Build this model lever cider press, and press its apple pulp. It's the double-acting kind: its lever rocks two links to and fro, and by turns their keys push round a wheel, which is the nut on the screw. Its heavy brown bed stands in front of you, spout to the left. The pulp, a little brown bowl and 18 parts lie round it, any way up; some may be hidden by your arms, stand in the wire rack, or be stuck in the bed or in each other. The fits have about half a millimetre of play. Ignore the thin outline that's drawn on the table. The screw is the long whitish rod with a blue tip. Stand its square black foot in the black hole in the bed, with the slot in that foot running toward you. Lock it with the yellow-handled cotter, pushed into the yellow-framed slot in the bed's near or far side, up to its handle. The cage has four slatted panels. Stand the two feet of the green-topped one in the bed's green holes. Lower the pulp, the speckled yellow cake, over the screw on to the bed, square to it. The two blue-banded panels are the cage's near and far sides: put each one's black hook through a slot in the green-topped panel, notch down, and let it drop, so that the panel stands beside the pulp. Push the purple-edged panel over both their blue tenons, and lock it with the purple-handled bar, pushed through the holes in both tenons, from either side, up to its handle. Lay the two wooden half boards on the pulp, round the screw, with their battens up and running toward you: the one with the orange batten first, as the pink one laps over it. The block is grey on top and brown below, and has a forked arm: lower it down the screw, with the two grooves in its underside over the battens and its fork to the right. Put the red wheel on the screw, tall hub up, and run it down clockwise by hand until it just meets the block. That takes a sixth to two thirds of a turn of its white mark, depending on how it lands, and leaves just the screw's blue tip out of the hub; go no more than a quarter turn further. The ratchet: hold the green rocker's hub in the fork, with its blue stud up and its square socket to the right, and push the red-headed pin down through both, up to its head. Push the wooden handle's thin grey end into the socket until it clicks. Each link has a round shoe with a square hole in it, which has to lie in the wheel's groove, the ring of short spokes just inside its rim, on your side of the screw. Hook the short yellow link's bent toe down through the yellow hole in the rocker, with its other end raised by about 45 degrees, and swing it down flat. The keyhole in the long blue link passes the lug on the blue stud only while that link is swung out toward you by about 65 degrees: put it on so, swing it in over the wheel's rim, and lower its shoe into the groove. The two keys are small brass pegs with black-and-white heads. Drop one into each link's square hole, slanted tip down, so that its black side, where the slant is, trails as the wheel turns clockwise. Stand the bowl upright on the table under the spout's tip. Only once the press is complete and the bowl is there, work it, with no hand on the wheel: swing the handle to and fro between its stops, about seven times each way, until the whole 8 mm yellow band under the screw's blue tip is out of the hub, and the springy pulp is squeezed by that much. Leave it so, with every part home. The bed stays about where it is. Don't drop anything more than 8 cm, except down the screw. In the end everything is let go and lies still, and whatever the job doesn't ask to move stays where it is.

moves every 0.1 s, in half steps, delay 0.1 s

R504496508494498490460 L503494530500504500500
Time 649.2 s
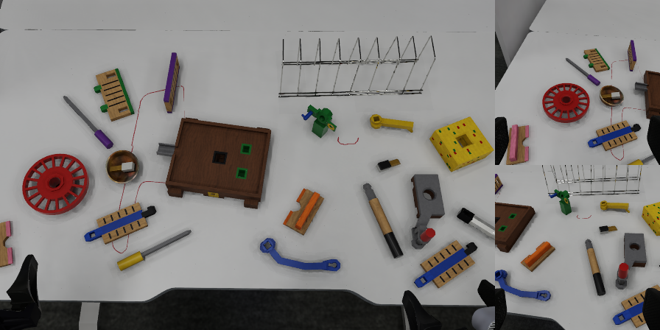C566 R560659277483557581599511512101 L414654284495542590599494509102

R509494516487496483460 L507488558500508500500
R511490522483494475460 L510482580500510502500
R515488527483494473479 L520484587502514502500
R515488531481492473492 L528488587504516502500
R513490531481490475500 L536492584504516500500
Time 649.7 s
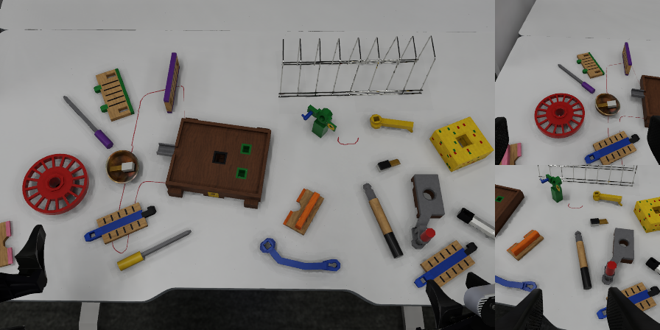C566 R562659280490566574599499514047 L416652296500544590600495503102

R518492535479488479500 L546498580504520500500
R520494537479486479500 L556504576504522500500
R522496539477488479500 L561510571502524500500
R532496545479488479500 L569514561502522500500
R536500548479486479500 L573518555502522500500
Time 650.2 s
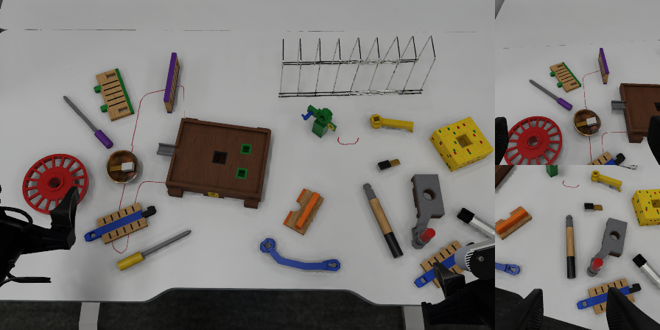C566 R565658287494579561596489524046 L426654312513545589599496487102

R536502548479484481500 L574520551502524498500
R540510552477478487500 L552512534502516498500
R549516558473476489500 L529504517502510498500
R542516548478478491500 L512500505
R546522544480478495500 L508500502
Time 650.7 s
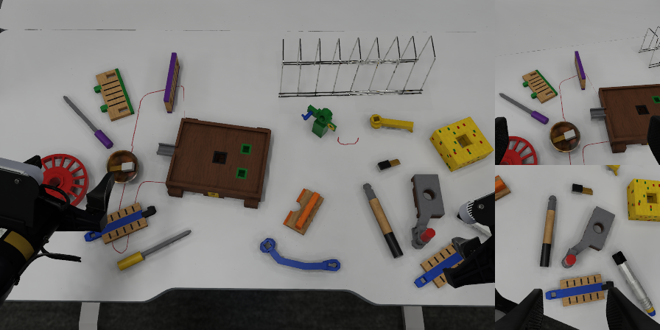C566 R574661296498589546591482539046 L435657319523544587597497476102

R552530544478478499500 L506500502
R556534543478476499500 L506500502
R556540539480476503500 L504500502
R560546533482476505500 L504500502
R561550531482476507500
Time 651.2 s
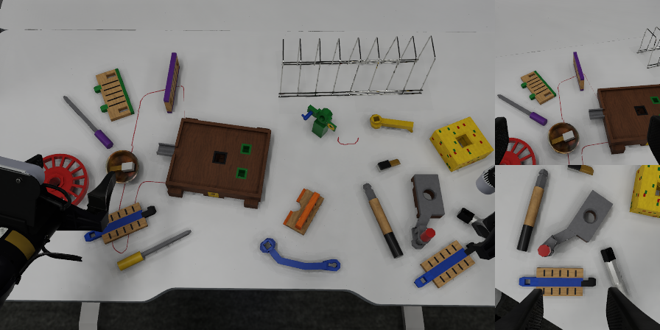C566 R586668304493595529583489554046 L436657319523544587597496476102

R543536524488482507500
R543540518490484508500
R547548516490484510500
R555558516489480513500
R541542512492484510500
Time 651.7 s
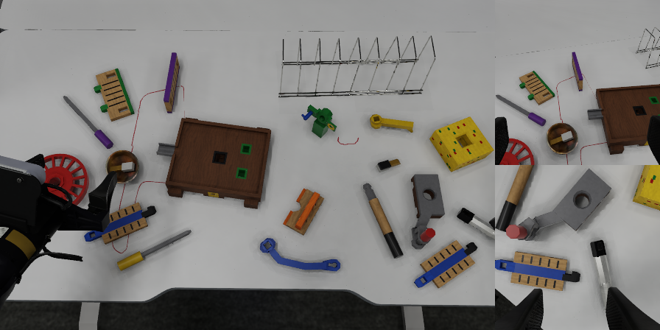C566 R598679308484597517575501566046 L436657320524544587597496475102

R540546508496484510500
R544554506497484512500
R548562504497484514500
R538548502497488512500
R532542501498490510500
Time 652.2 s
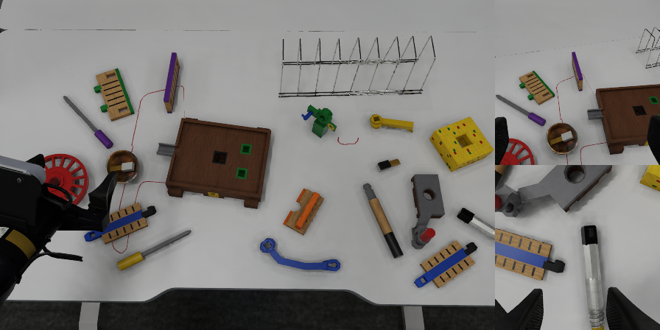C566 R606689308476596511567509573046 L436657320524544587597496475102

R526538499500492510500
R522536497500492510500
R520532497502494510500
R518526499502494508500
R514522501502496506500
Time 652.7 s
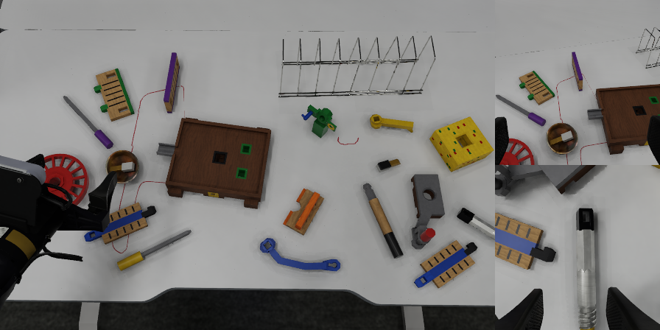C566 R610696307469595509562513577046 L436657320524544587597496475102

R512518501500496506500
R510518500500498506500
R510516500
R510516498500498506500
R508512500
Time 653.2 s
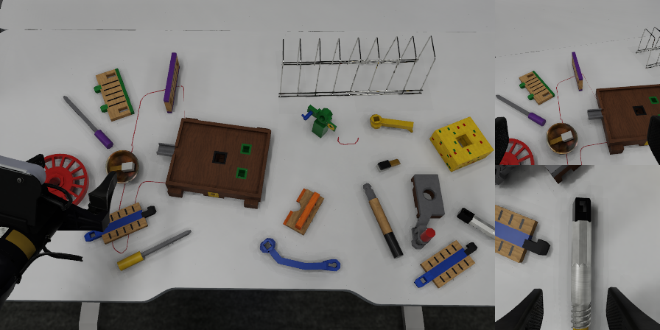C566 R613700307467594508560515579046 L436657320524544587597496475102

R504508500
R500504500
hold
hold
R498512502504500504500
R496520506506498504500
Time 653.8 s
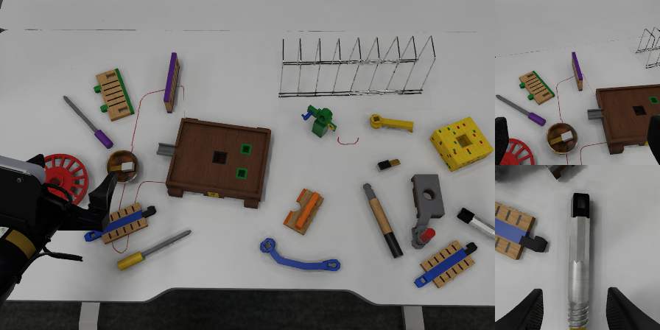C566 R613701307465593508559515579046 L436657320524544587597496475102

R488530507
R482536505
R480536503
R484526501
R484520503
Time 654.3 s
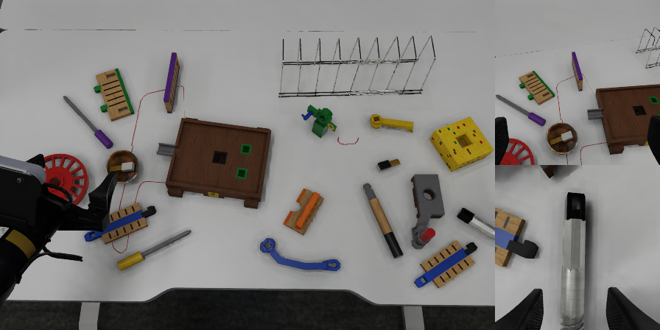C566 R612707308465593510559513580046 L436657320524544587597496475102

R486518501
R484520501
R484522501
R484522501
R486520501
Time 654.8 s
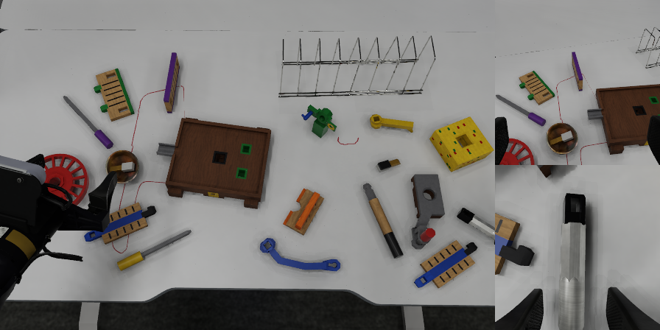C566 R611709309465593511559513580046 L436657320524544587597496475102

R488514499
R490508498
R490506498
R490504498
R490504498
R490504496
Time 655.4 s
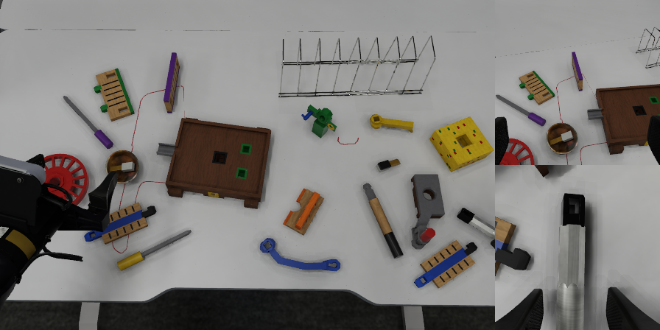C566 R610711309465593511559513580046 L436657320524544587597496475102

R492504498
R496502498
hold
hold
hold
R500500500500500500460
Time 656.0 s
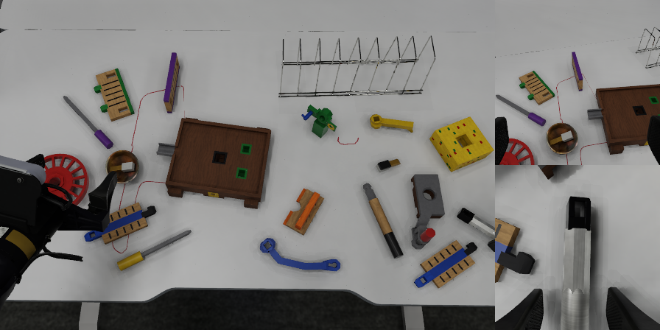C566 R609711309464593510558514580046 L436657320524544587597496475102

R500500500500500500460
R500500500500500500469
R500500500500500500480
R500500500500500500480
R500500500500500500480
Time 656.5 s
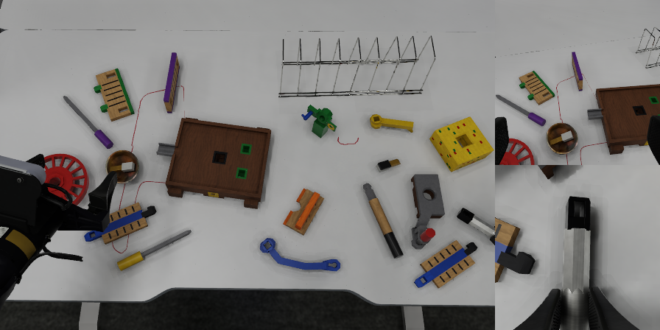C566 R609711309464593510558514580020 L436657320524544587597496475102

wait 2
R500476500
R500454500
R501440512498488490490
R505432522495478480490
R508440534497470470490
R508448536496468466490
R508452542498468464490
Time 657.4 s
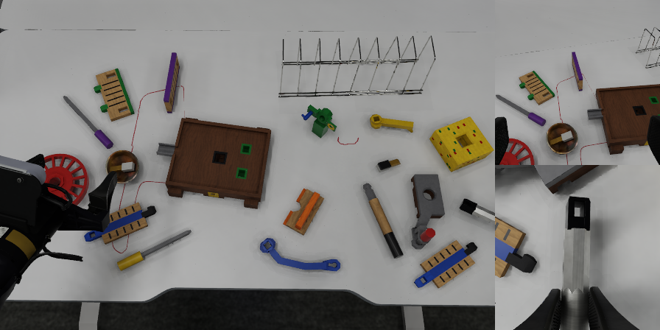C566 R609702314475597504547508588020 L436657320524544587597496475102

R508452544498468462490
R506450550500470460490
R506448554502470460490
R503446560506472460490
R501444564508472460490
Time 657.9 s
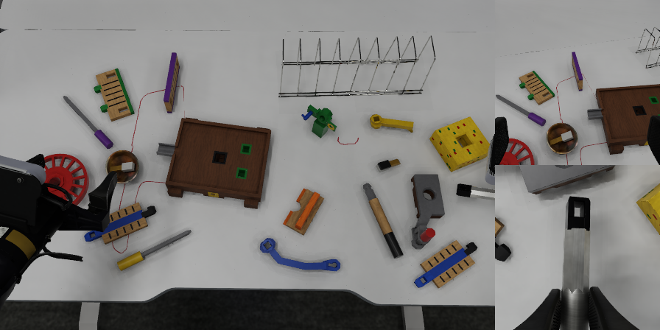C566 R608696324498600501526500597020 L436657320524544587597496475102

R495442568510472459490
R489440573512472459490
R483438575514472459490
R477438575516472459490
R488450553513482471490
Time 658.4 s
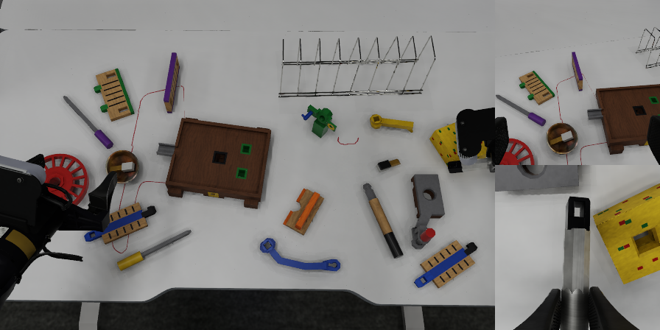C566 R604689336520598506504493600020 L436657320524544587597496475102

R482452551515482473490
R474452555515478471490
R480458549513482475490
R468456553517480475490
R461458556517478473490
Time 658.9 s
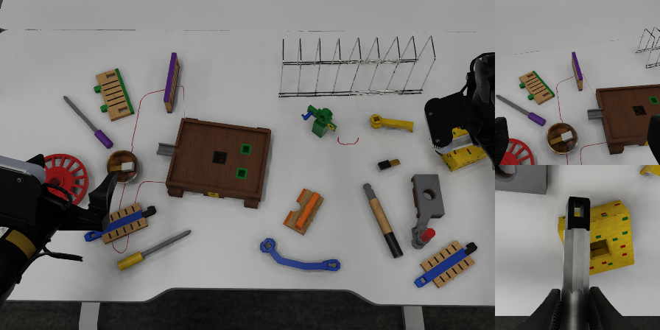C566 R598683345534593516486489598020 L436657320524544587597496475102

R468462550515482475490
R458464550517480475490
R450464552517478475490
R458466546517480479490
R448466546517478479490
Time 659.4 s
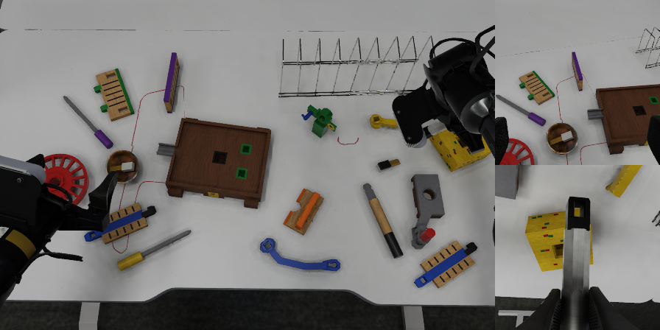C566 R588680352544586527469486594020 L436657320524544587597496475102

R440466545519476477490
R448468540517478479490
R440470539517476479490
R434472537517476479490
R439474533517478481490
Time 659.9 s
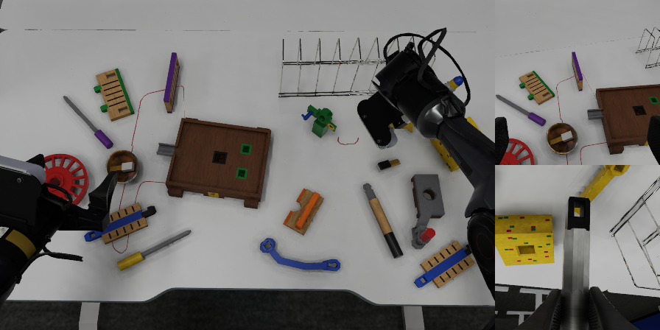C566 R576677359549577540451486586020 L436657320524544587597496475102

R433476531517476483490
R427478529517474481490
R431480525517476483490
R427484519517474483490
R425484517517474483490
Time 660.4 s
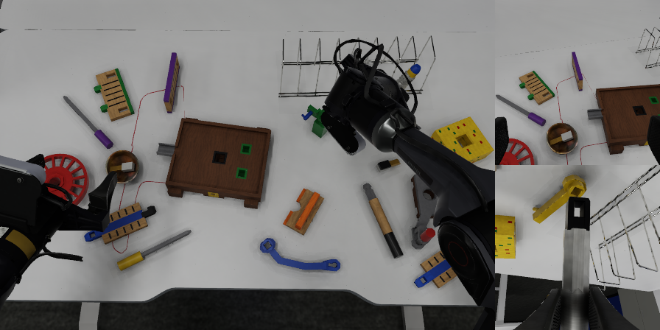C566 R561676363549568554435487575020 L436657320524544587597496475102

R427486515515474483490
R421486514515472485490
R418488510515472485490
R420488508515472487490
R418490504517472487490
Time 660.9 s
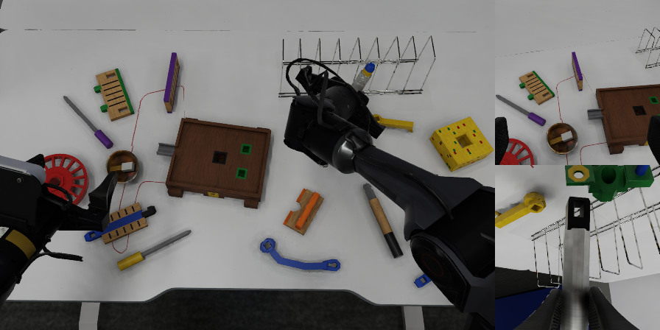C566 R542678364542559569419490558020 L436657320524544587597496475102

R416492502517472487490
R414492500518472489490
R412492496516472489490
R414492492516472491490
R413492490516472491490
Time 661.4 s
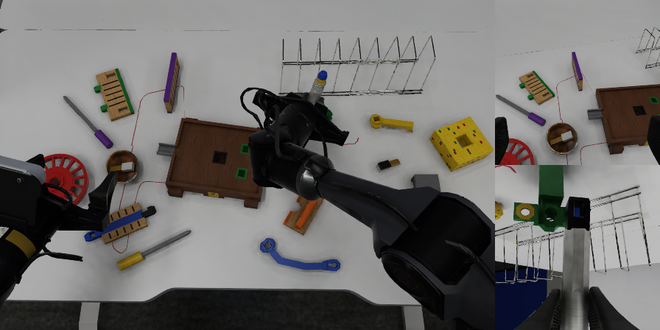C566 R527680362533552579409494542020 L436657320524544587597496475102

R440490497514480493490
R440490495514480493490
R431492489514476493490
R421494484514474493490
R437492489512480497490
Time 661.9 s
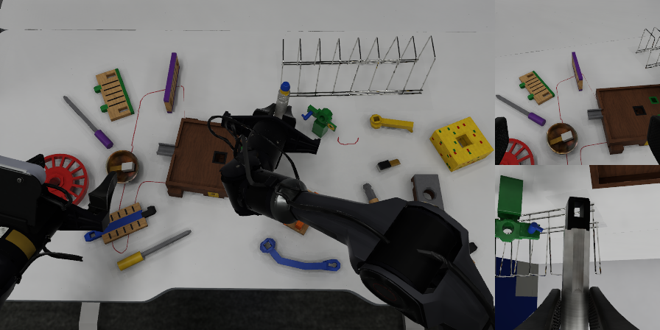C566 R513682359522546586404497526020 L436657320524544587597496475102

R437492487512480497490
R431492483514478497490
R429492479514476495490
R439490483514480497490
R449488486512482499490
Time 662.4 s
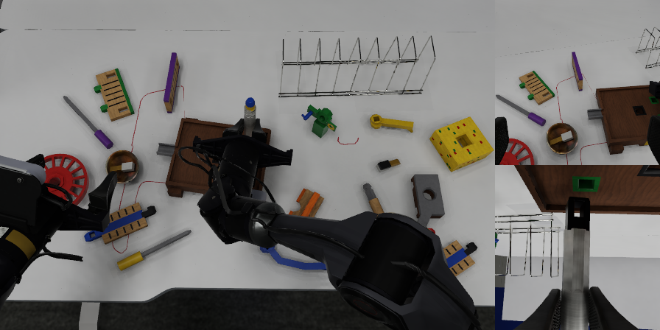C566 R499685354510542590401500511020 L436657320524544587597496475102

R455488488512484499490
R459486490510486500490
R461486490510488502490
R468484493508490502490
R472484495508492502490
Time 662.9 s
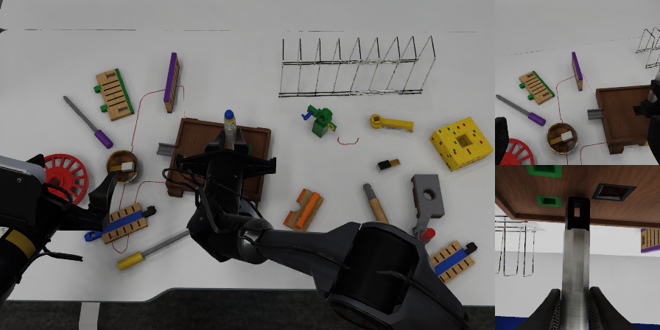C566 R491687350502540592400502501020 L436657320524544587597496475102

R476482499508492502490
R476482499510492502490
R476480499510492504490
R476480499508492504490
R482480501508494502490
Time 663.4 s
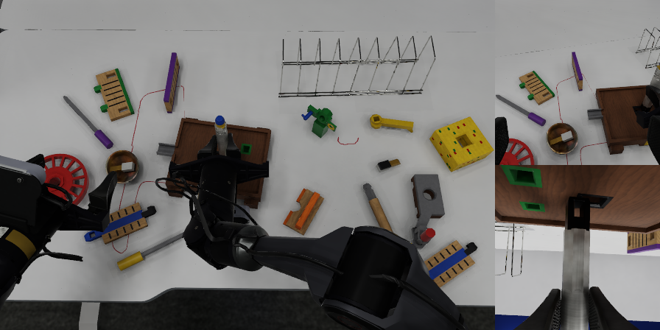C566 R488687348498539592400502497020 L436657320524544587597496475102

R486480503506496502490
R490480504506498502490
R492480506506498502490
R492480506506498504490
R492480506506498504490
R492482504506500504490
R494484504
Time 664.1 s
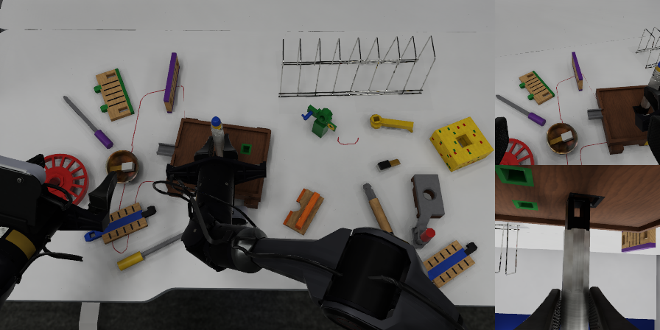C566 R487687348497538593400503495020 L436657320524544587597496475102

R496486504
R500492502
R502494502
R504496502
R502496502
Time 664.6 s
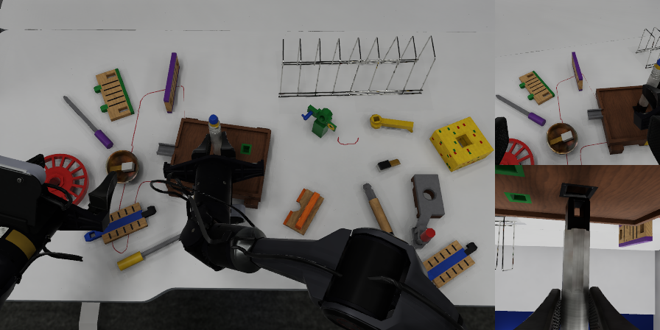C566 R486686349496536593400501495020 L436657320524544587597496475102

hold
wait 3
R502506500
R502512498
R502516498502502500490
R502516498
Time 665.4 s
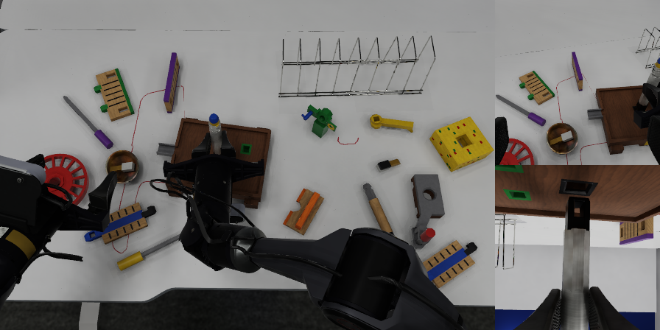C566 R486685349496535594400500496020 L436657320524544587597496475102

R502514498
R502508498
R502506498
R502506498
R502506498
R502506498
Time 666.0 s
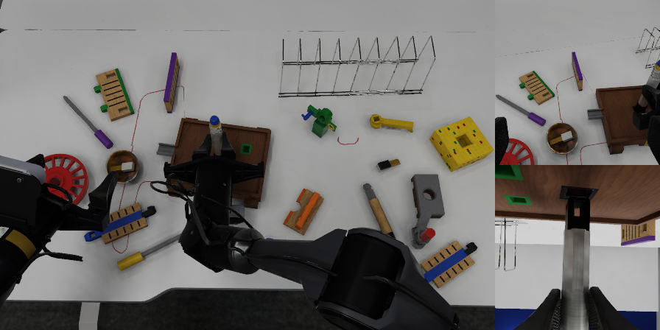C566 R486686349497535594400501497020 L436657320524544587597496475102

R502506498
R502504500
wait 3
R500504500
R500506500
R502508500
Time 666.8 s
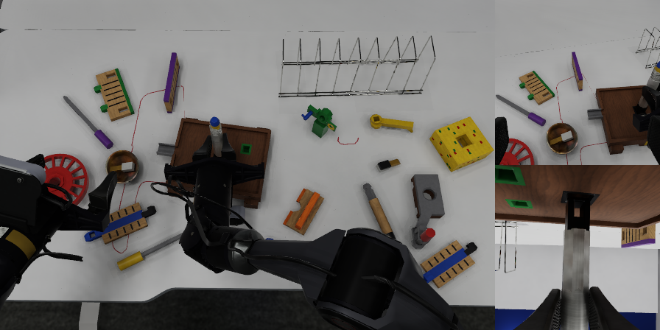C566 R486687349497535594400501496020 L436657320524544587597496475102

R502508502
R502510504
R502516506
R504516506
R504518504
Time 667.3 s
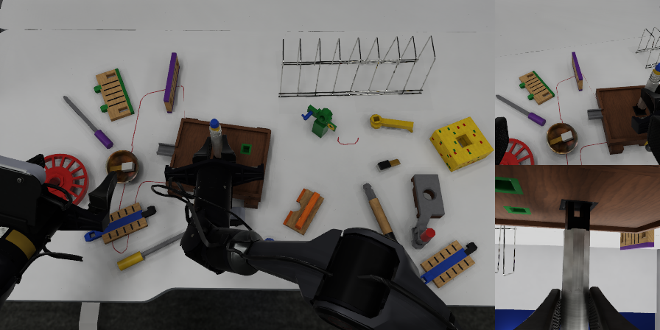C566 R486689349497535594400501496020 L436657320524544587597496475102

R504518504
R504518504
R504518504
R504518504
R504516504
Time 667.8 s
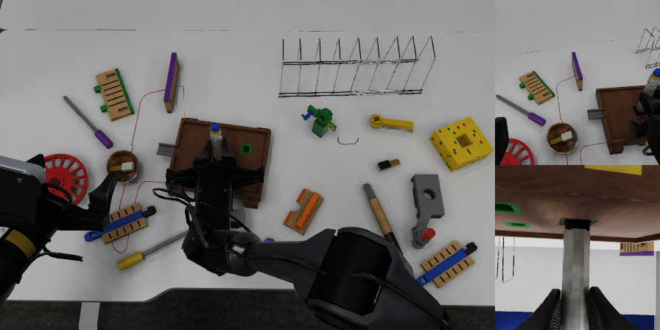C566 R486692349496535594400501496020 L436657320524544587597496475102

R504518502496502500490
R504520500
R504518500494500500490
R504524498494500498490
R504530496492500498490
R504532496490498498490
R502536496490498498490
R502542494488498497490
R504544492486498497490
R502544492488498497490
R502544492488498499490
R502538494488498499490
R502532496490498498490
R502528496492498498490
R502524498492500500490
R502518498494500500490
R502516498
R502510500496500500490
R502504502498500500490
R502502502
R502504502
R502504502
R502504502
R502504502
R502504502
R502504502
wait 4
R498500498500500500514 L502526500488504511460
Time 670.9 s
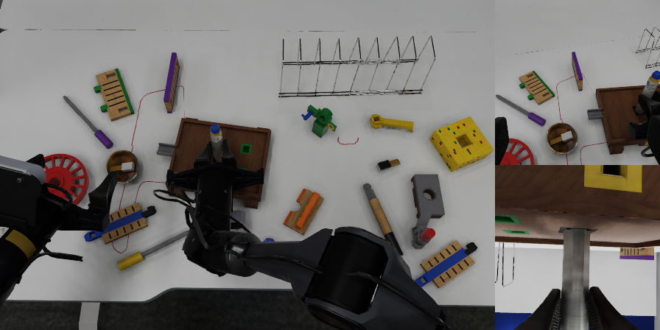C566 R486693349496535594400501496020 L436657320524544587597496475102

R496496496500498500514 L504554502479508523460
R496496496500500500511 L504572498471514531460
R496496496 L506578494467516534475
R497486472 L508574490467520534488
R496476448 L507572486465520532500
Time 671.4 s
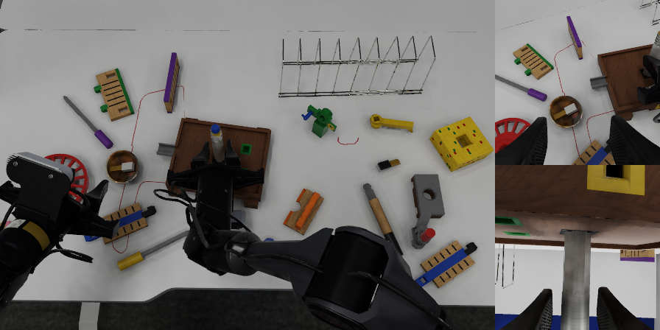C566 R486694349497535593400502496032 L436669319521561576594508468044

R501454442502502506500 L507570482465524530500
R503434444504504510500 L509570478465526530500
R521422471505512518500 L507560476469524525500
R536416496503520524500 L505552476473520521500
R542420508503522524500 L507544478475520517500
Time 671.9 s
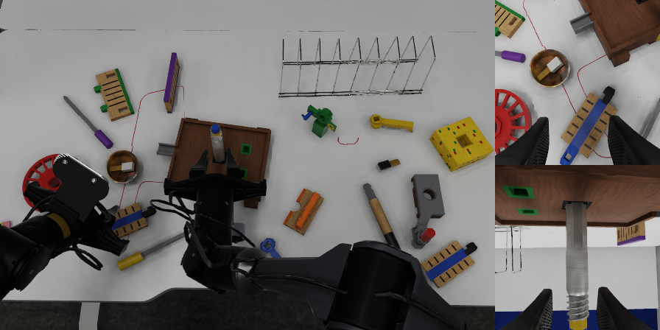C566 R487683341497536593400493499032 L436685314516583554584517448043

R559432517499526524500 L507544476475522515500
R571442521497530526500 L509546472473524517500
R561460515497526520500 L505538474477520513500
R567468513495528520500 L505538470475520513500
R573472513491532522500 L506542466471524513500
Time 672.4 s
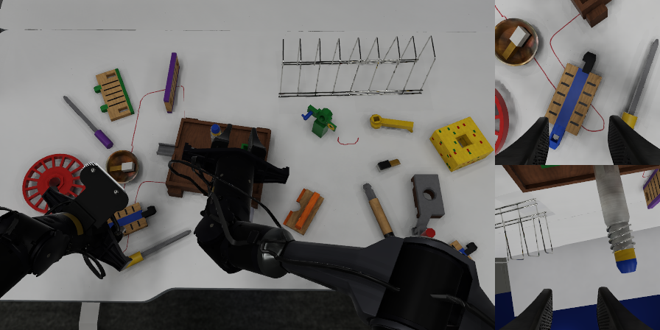C566 R499672345507538592404478516032 L437693309514592537574515434043

R560476507493526518500 L505532470476520511500
R566478505493528520500 L506534466472524511500
R572476505491532524500 L508538460468526511500
R556482501495526518500 L506530466476522509500
R560484499493528520500 L506530460474524507500
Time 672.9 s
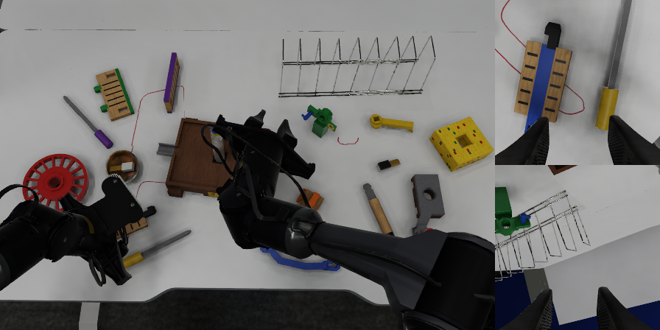C566 R512669347518546587414466537032 L437701302511598517561507421043

R568482499491530524500 L508534454468526507500
R580480496489536531500 L506526462474522505500
R582480494489538533500 L505510476484512503500
R578484488489536533500 L503500488492506500500
R573486485489536533500 L502498492
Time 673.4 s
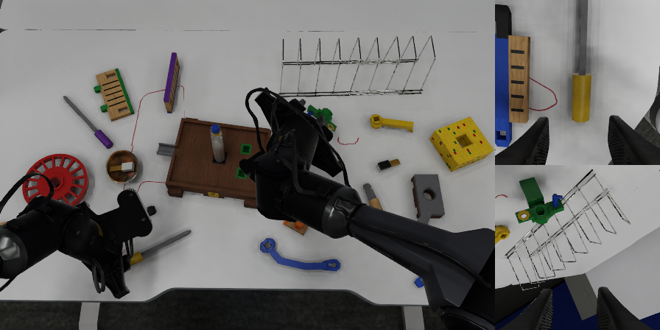C566 R525665347527555579430455555032 L438705298510599505553499415043

R569488481490536535500 L502498492
R563488479492536536500 L500498492
R559490475492536536500 L500500494
R557490473492534536500
R551490472492534536500
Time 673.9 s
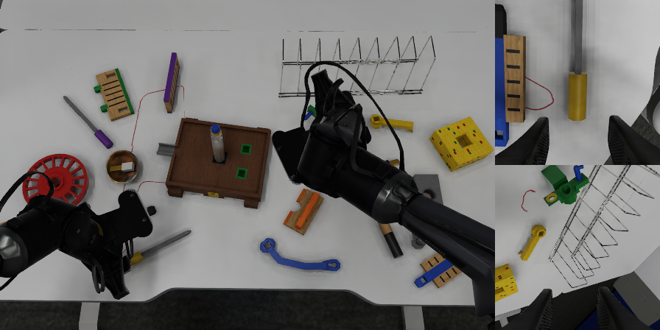C566 R540663344531568567461445574032 L438704297510599503552498415043

R549490472492534536500
R543490470492534538500
R541490468492532538500
R536490464494532538500
R534490464494532538500
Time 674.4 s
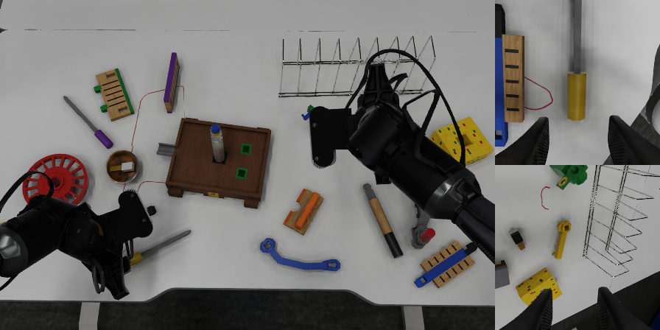C566 R549660339527577557491443582032 L438704297510599503552498415043

R530490463494532538500
R526490463494532540500
R520492461494532540500
R518492459494530540500
R514492459494530540500
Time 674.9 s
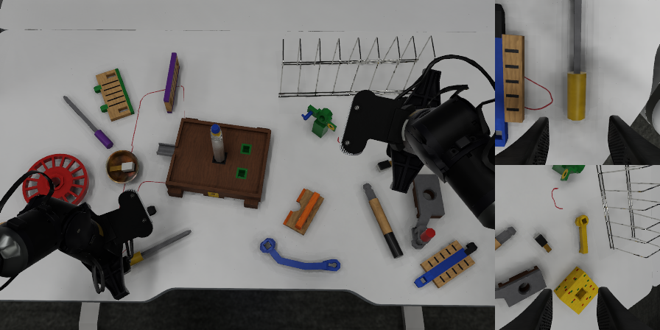C566 R556657332516586549528448581032 L438704297510600503552498415043

R510492457496530540500
R506492458496530542500
R504492458496530542500
R500492458496528542500
R496492458496528544500
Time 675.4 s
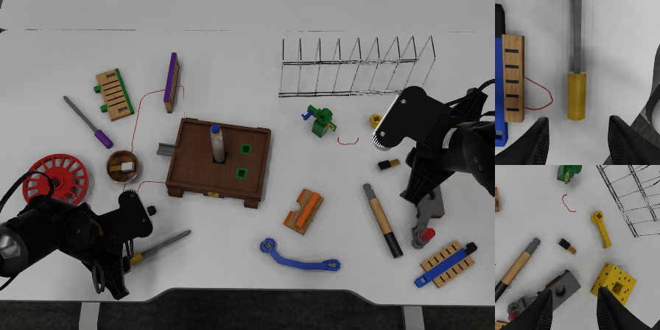C566 R559655325503589546555460573032 L438704297510600503552498415043

R492494458496528544500
R490496458496528544500
R488498458496528542500
R486498459498528542500
R482500461498528544500
